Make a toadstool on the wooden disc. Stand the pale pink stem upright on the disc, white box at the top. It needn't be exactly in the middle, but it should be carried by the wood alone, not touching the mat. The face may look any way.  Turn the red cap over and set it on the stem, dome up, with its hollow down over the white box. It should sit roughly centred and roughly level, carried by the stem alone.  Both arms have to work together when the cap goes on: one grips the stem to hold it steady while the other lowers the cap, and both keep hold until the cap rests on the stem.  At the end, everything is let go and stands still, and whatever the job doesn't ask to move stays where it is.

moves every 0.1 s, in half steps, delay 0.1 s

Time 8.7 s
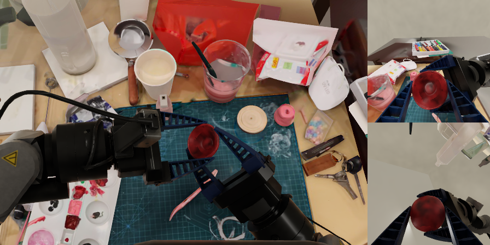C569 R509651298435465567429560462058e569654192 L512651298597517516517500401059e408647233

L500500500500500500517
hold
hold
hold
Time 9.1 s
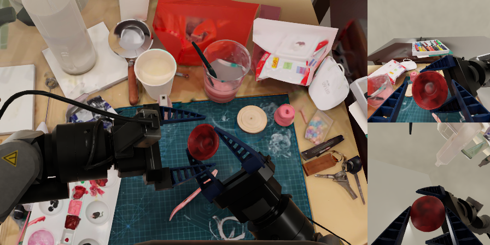C569 R509651298435465567429560462058e569654192 L512651298597517516517500401077e408647233

hold
R512514502 L486498498
R522528503 L472494496
R533536509506500489490 L450500499500494502500
R537534511513500478490 L435506501497488506500
R533516511520500462490 L445528516492478511500
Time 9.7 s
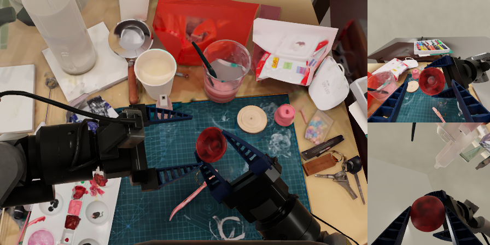C569 R513656298433466566432564464058e572654194 L505651297596518519519499402077e405645229

R521500507525498453490e563484515 L461542531490468513500
R517488507529498452490e565478513 L471554532490462515483
R515488506527498451490 L475558533490462515483
R520490505529496452490 L479556531490464515491e520520473
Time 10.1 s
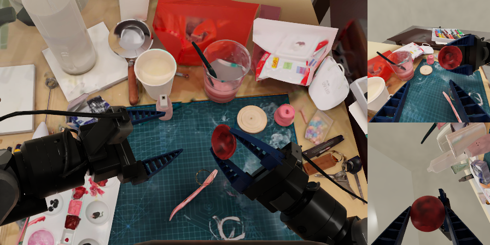C569 R518657300423479560458588477058e583651198 L496660305586530541544495410066e401644222

R523494505531494452490 L479556533490462517500e543536470
R529500510531492454490 L479554535490462515500
R533502511533490454490 L479554535490462515500
R537506511535488456490 L479554535488462514500
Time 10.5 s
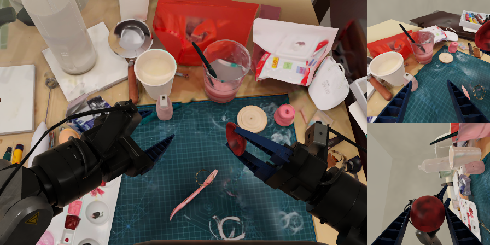C569 R523657301416495553492600497058e593646202 L491673313567543560568496427061e410650217

R538510514532486460490 L481550536490462513500
R538514516527488467490 L484544528490468511500
R535512513524490473490e510494526 L489540519491474509500
R523510509515494482490e504500517 L492526515495482505500
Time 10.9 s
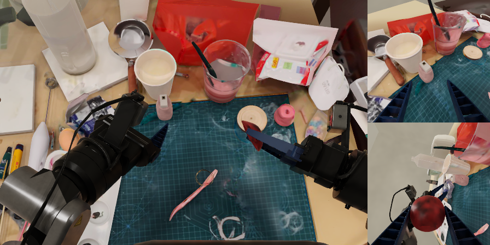C569 R530660303411508545518596520058e599642208 L486682320545553572585499447061e425658214

R515502508509496491490 L499516506495490503500e505502509
R508502503505498497490 L498510502e490498511
R504500503
hold
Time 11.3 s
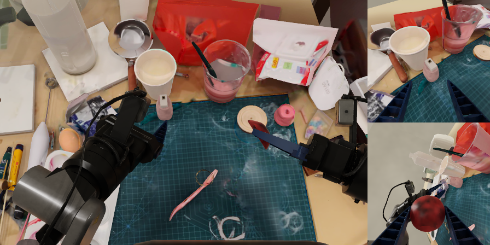C569 R533661304410511543524594526058e600642210 L486685322539556573589500453061e429659215

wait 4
L504508503
L505516505
L512530514
L517542521e501500518
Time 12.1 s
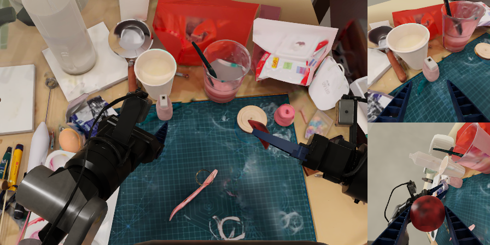C569 R533661304411511543524594526058e600642210 L486688323538556573588500453061e429659216

L521546525e502500527
L522542531
L520530531
L518522529
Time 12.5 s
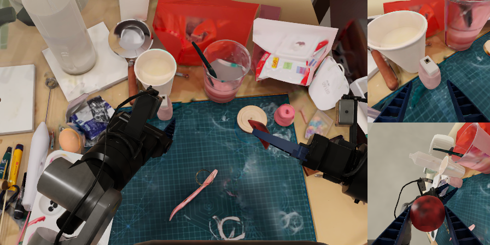C569 R533661304411511543524594526058e600642210 L490697329538556573588500453061e431659221

L513514520
L508506513e493496519
L505502507500502498460e490496513
L502500502502502500460
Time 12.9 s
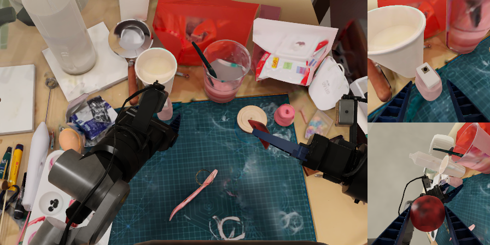C569 R533661304411511543524594526058e600642210 L492700332539556573588500453054e432659225

L498498502500500500460
L498498502500498500465
L498498502500498500465
L500498500500500498465
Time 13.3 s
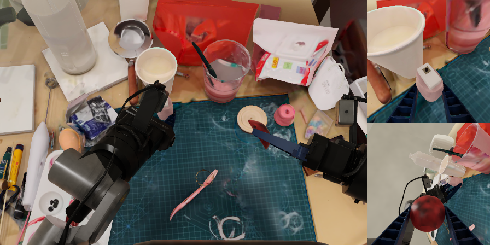C569 R533661304411511543524594526058e600642210 L492700332539556573588501453036e432659225

hold
hold
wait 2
R508504503505498495490 L501492494
R514506504510496489490 L502484488
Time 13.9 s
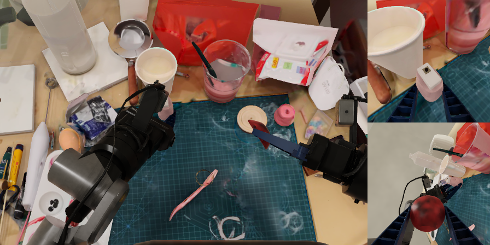C569 R533661304410511543524593527058e600642210 L493699332540556573588500452036e432659225

R527514508517490478490 L511472477500502500490
R537520511527486469490 L521464467498506498490
R546520517529486466490 L541474467497516493490e474492510
R546520515529484466490 L554488473497524493490e465488529
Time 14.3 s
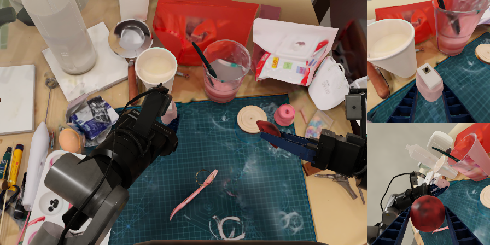C569 R539664305410520538537582543058e603640214 L496694327543556571586498449036e431658224

R546520515531484466490 L563490483499526496490
R546520515531484464490 L566492489500526498490
R546520515529484464490 L570492494500524498490
R546520515529484466490 L570494494500524498490
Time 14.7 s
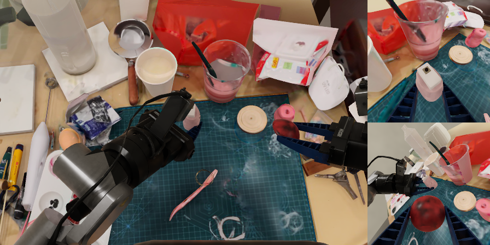C569 R548669307413536534549558565058e606636219 L509692323557555561575495434036e427656231

R546522515529484466490 L573492496502522500490
R548522515529486464490 L573490500504520503490
R546520515529486466490 L574488503504518503490
R545518512529484468490 L572488506503516505490
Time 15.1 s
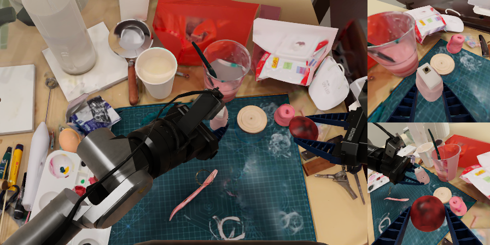C569 R558674310420550534551527581058e609632222 L523691323565555552564496423036e431654241

R537516511524486473490 L564488503503514505490e525478554
R531514508520490477490 L552490501504512503490e515476549
R521510507512494484490e511486495 L532496503502508502490
R512506502507496491490e510486497 L520498503500504502490
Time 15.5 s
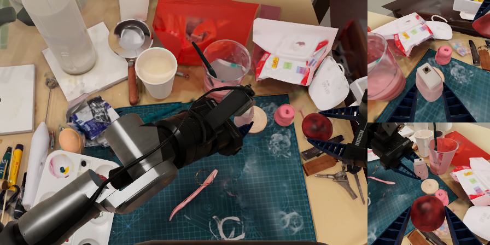C569 R566677313428559536546503588058e610630222 L535689323569555547557500418036e436650250

R504506499 L512498500
R500504498 L504500499
hold
hold
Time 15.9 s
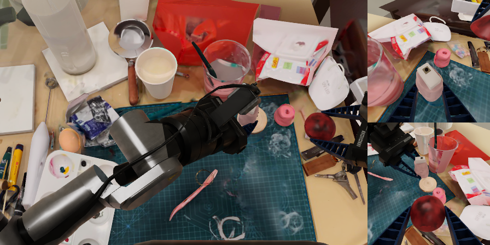C569 R567677313429560536545499589058e611629222 L537689324569556547556500417036e437650252

R493502503 L506506501
R485502506 L509512505
R470506514 L519520511
R455508520 L522528517e517486523
R448506523 L517530510e511486522
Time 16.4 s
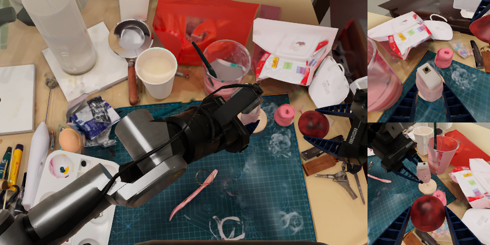C569 R563678315429560537546500589058e610630224 L539692326569556546556500417036e439649253

R446504523 L509528507
R455504520 L504522503
R461504517 L504512499
R474502510 L502506498
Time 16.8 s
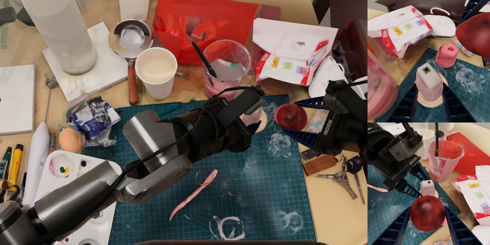C569 R554680319429560536545500589058e608632228 L540697327569556546556500417036e441648255

R483500506 L502506498e494490511
R492500503 L502504498e494490511
R496500501 L498504500
L498504500
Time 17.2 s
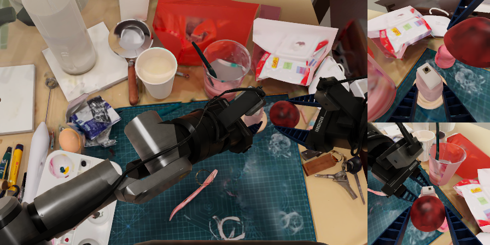C569 R551680320429560536545500589058e607633230 L541698327569555546556500417036e440647256

L498504500
L498504500
L498504500
L498504500
L498504500
L498504500
L498504500
L498504500
L498504500
L498504498
R489502507 L498504498
R478502511 L498504498
R456502522 L498504498
R441502532 L498504498
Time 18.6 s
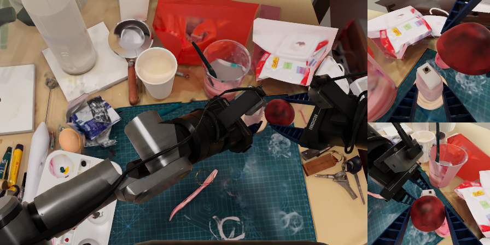C569 R547681322429560536546500589058e605634231 L541698327569555547556500417036e441647257

R448512527 L498504498
R467520518 L498504498
R487524506 L498504498
R495518503 L498504498
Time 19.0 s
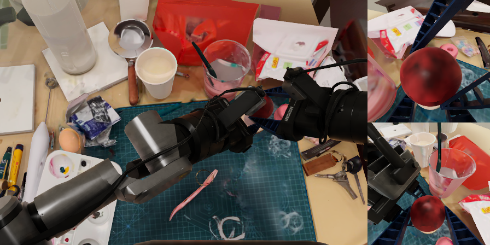C569 R539684326429560536545500589058e601636236 L541698327569555547556500417036e441647257

R502510500 L498504498
L498504498
L498504498
L498504498
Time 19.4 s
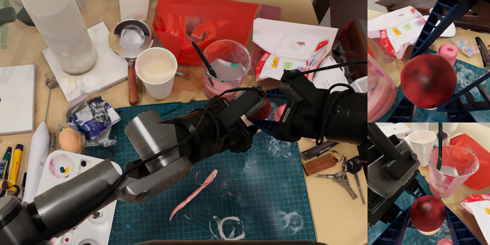C569 R539685326429560536545500589058e600637237 L541698327569555547556500417036e441647257

L498504498
L498504498
L498504498
L498504498
L498504498
L498504498
L498504498
L498504498
L498504498
R500506502 L498504498
R500512502 L498504498
R500514500 L498504498
R500512498 L498504498
R502510498 L498502498
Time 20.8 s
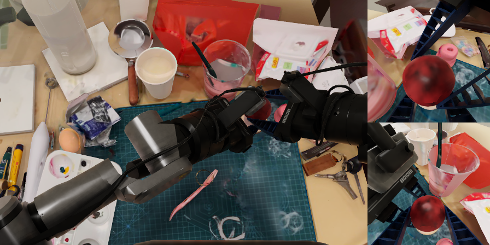C569 R539687327429560536545499589058e600638237 L541698327569555547556500417036e441647257

R502508498 L498502498
R502508498 L498504498
R502508498 L498504498
R502508498
R502508500
R502506500
R502506500
R502506500
R502506498
R502506498
R502506500
R504504501
R504504501
R504504501
R504504501
R504504501498502500518 L498502498500500500519
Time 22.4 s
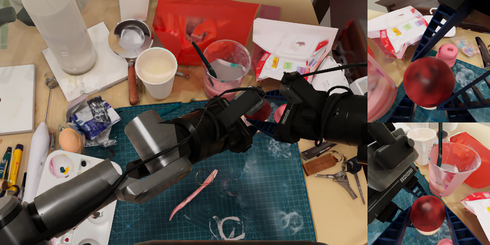C569 R539687327428560536545500589058e600638237 L541698327569555547556500417036e441647257

R502504500498502500518 L498502498500500500519
R502504498500500500514 L498502498500500500516
L504492503
L506490503
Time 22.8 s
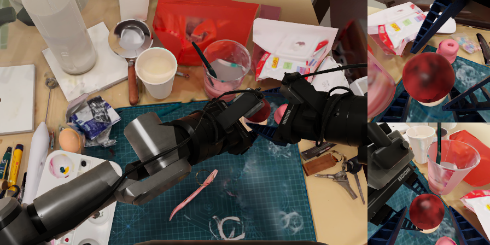C569 R540688327429560537546500589075e600638236 L540699326568556546556500417054e440647256

R496496499 L506490503
R496496499 L504492503
R505486497 L496482497
R513476492 L489474492
R531456484 L474452482
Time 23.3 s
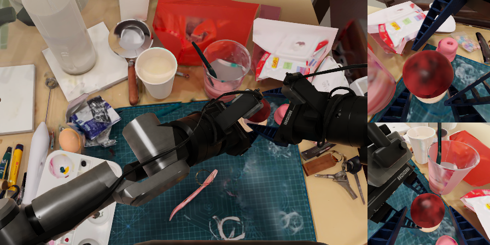C569 R540687326429560536546500589075e601637236 L539699325568557546556500417054e438647255

R544440476 L461438474
R546442478 L463440477
R537452479 L470446482
R524468485 L482458487
